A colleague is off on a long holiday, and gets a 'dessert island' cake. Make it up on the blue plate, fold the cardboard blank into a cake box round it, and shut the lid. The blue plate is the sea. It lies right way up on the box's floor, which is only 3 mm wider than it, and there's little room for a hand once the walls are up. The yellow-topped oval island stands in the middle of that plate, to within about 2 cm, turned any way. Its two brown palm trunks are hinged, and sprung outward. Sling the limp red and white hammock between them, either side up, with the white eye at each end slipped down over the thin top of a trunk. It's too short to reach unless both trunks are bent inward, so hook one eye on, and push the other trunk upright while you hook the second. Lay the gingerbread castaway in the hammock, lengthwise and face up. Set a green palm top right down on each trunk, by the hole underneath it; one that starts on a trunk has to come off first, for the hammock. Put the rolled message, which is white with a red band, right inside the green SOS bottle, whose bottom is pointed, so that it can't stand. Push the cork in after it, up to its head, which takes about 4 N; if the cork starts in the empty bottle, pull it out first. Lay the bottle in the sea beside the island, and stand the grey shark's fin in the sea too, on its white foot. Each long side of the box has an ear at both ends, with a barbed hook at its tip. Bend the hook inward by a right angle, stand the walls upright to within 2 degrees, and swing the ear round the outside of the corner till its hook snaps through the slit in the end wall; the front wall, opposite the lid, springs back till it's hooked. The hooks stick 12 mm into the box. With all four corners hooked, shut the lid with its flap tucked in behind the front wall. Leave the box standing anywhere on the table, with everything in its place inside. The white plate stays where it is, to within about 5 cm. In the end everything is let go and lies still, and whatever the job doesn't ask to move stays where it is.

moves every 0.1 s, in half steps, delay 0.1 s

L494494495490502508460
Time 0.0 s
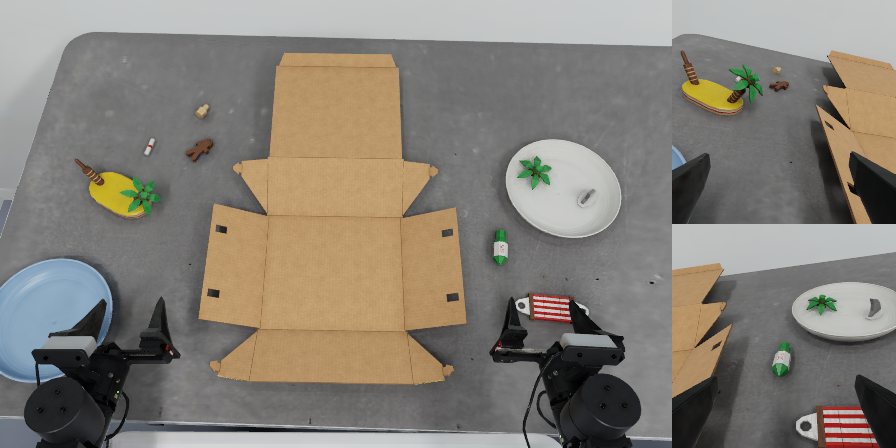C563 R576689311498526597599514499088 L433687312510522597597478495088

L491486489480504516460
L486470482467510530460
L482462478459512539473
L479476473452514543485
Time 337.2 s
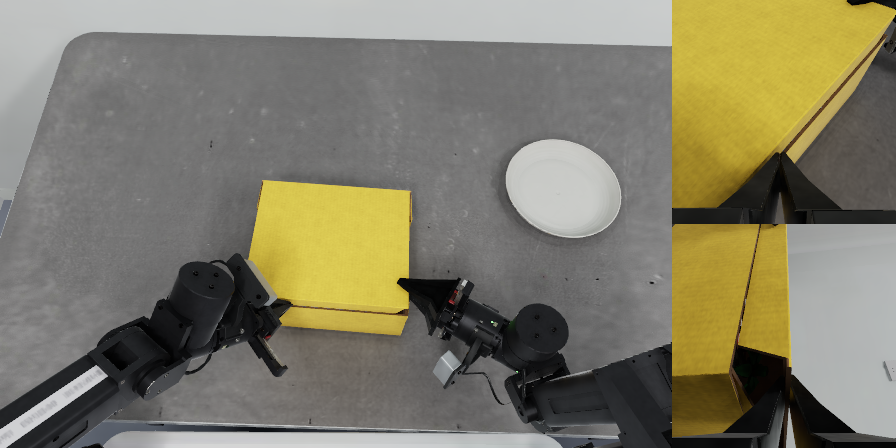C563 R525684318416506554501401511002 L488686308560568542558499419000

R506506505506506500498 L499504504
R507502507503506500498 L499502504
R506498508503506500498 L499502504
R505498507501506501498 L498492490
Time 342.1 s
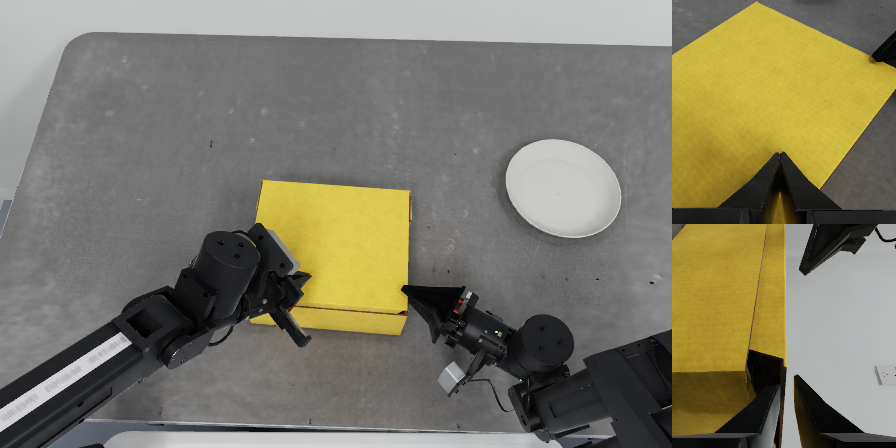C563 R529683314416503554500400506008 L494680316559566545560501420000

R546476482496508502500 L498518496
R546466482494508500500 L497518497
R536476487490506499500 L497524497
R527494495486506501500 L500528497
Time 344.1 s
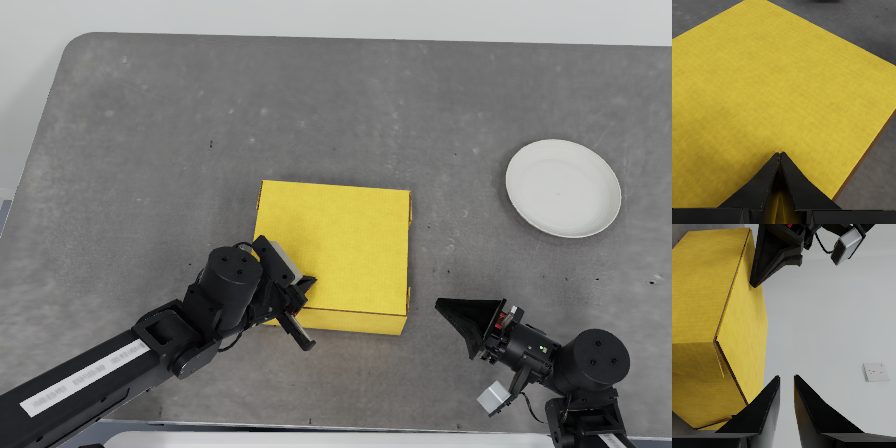C563 R537676307415504552500400507008 L496687318562561548560501420000

R510500512499510501500 L486536482491500510500
R509500514499510501500 L485536484491500510500
R511500515496510502500 L485536484491500510500
R509500514496510502500 L485536484488500510500
R509502514496510502500 L484536485488500510500
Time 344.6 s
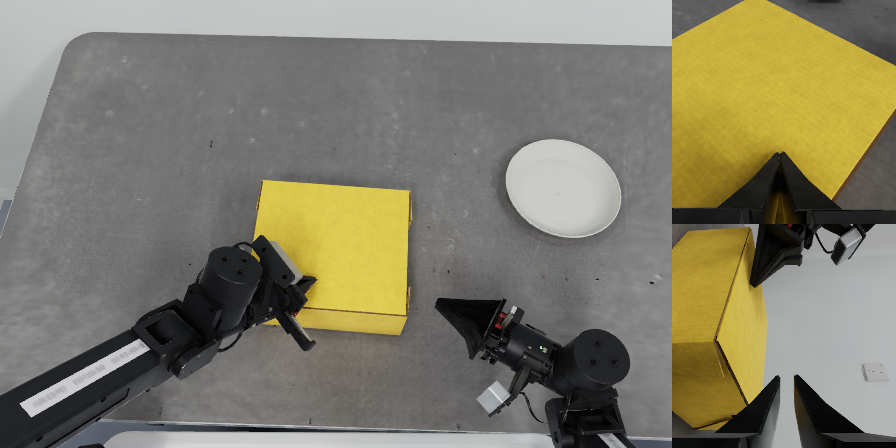C563 R537675307415504552500400507008 L496687318563561548560501420000

R510502512496510502500 L485536484488500510500
R510500512496510502500 L486536482491500510500
R509500514496510502500 L486536482491500510500
R509502514496510502500 L485536484489500509500
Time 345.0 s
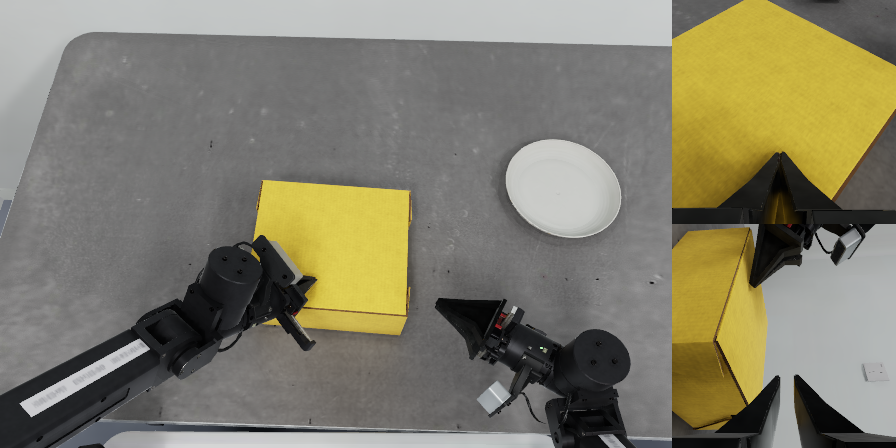C563 R537675307415504552500400507008 L496687318563561548560501420000

R509502514496510502500 L484536485488500510500
R509502514499510501500 L485536484489500512500
R509502514499510501500 L485536484489500512500
R509498514499510501500 L485536484488500510500
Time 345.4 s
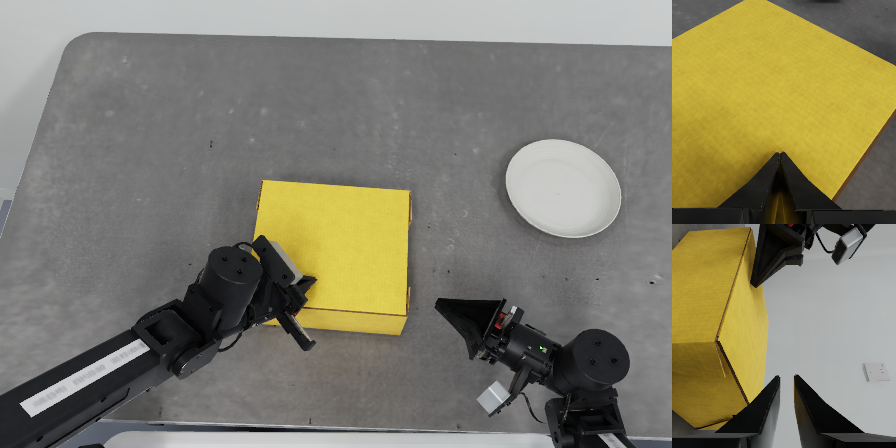C563 R537676307415504552500400507008 L496687318563561548560501420000

R510498512496510502500 L485536484488500510500
R510500512496510502500 L485536484489500509500
R509502514496510502500 L485536484491500510500
R509502514496510502500 L486536482491500510500
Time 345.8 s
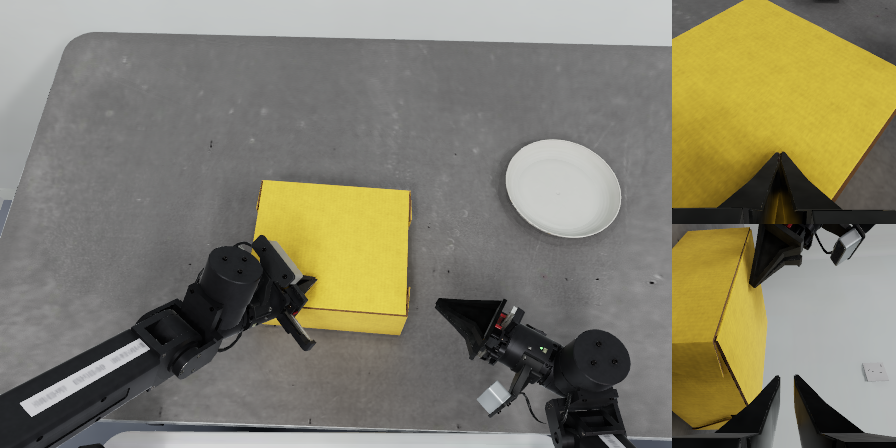C563 R537675307415504552500400507008 L496687318563561548560501420000

R509502514496510502500 L485536484488500510500
R509500514496510502540 L484512485488500510540
R509500514496510502540 L485490484488500510540
R509500514496510502527 L479464475490500508539
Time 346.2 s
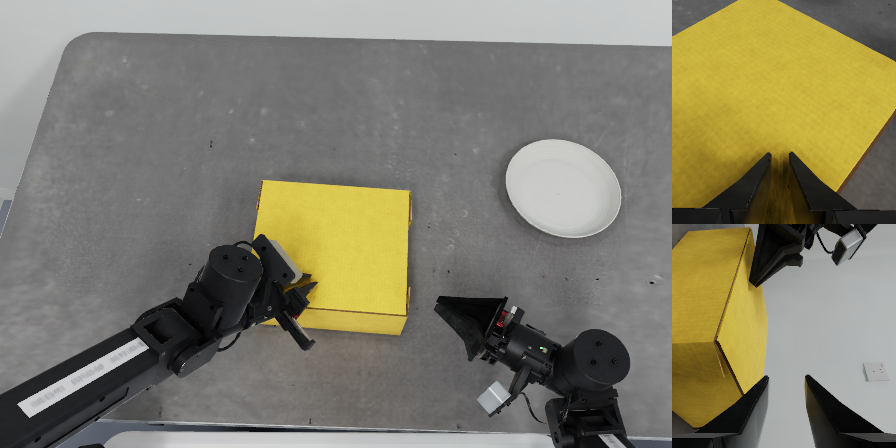C563 R537676307415504552500400507042 L494687317560565547561501421030

R509502514499510501508 L475440474496500504520
R509502514499510501500 L465436468497502503507
R509500514499510501500 L454444461
R510498512496510502500 L459462465
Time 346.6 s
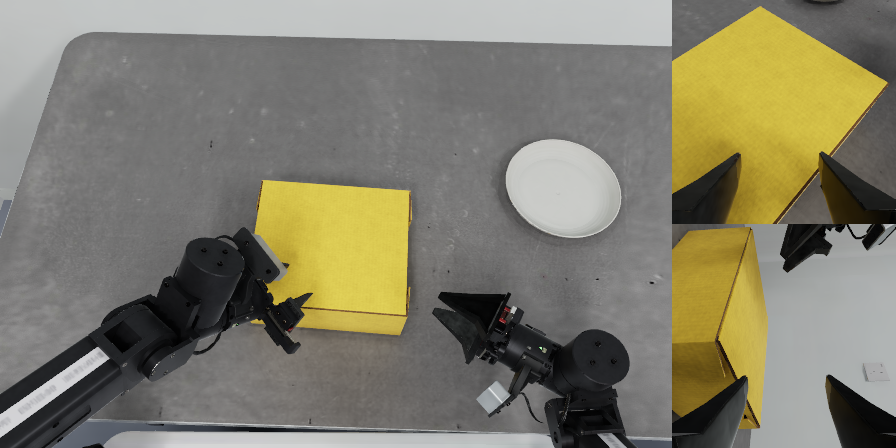C563 R537676307415504552500400507050 L489674312559566547561501421049

R510500512496510502500 L470474473
R509502514496510502500 L485492484
R509502514496510502500 L495500490
R509500514496510502500 L500504494
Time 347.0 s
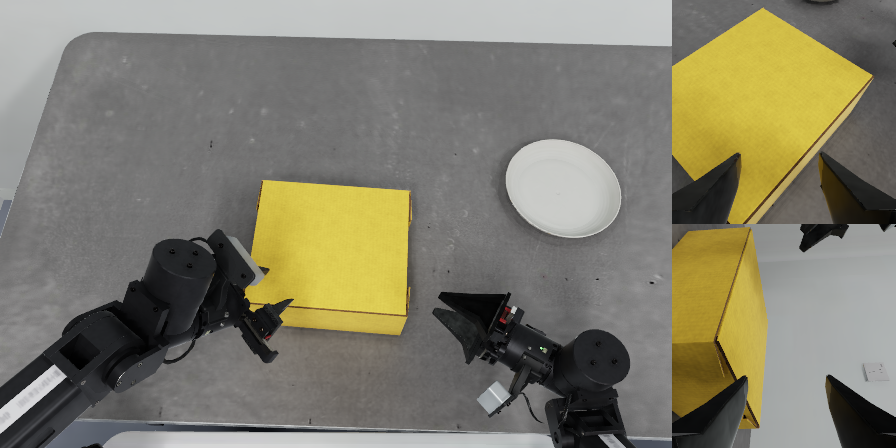C563 R537676307415504552500400507050 L485670309559567546561500421049

R509500514496510502500 L500502494
R509502514496510502500 L500502494
R509502514496510502500 L500502494
R509500514499510501500 L498502496
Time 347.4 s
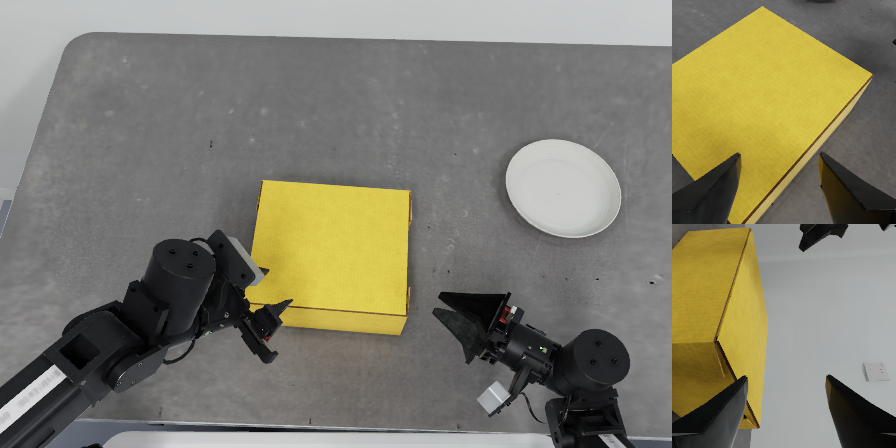C563 R537676307415504552500400507050 L485670309559567546561500421049

R510500512499510501500 L498502496
R510500512499510501500
R509500514496510502500
R511500515496510502500
